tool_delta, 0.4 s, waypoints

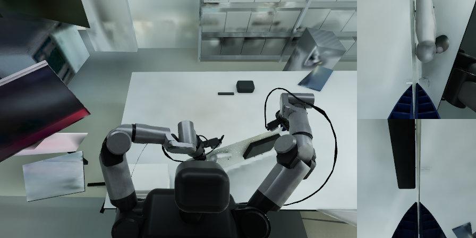R 563 937 566, 22 97 7, -34 1 94, 1. L 105 941 405, 32 94 11, 33 0 -94, 1. Camera 1306, -2 83 56, 100 2 0

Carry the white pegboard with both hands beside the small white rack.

R498501498499499500499 L502500499500502500499
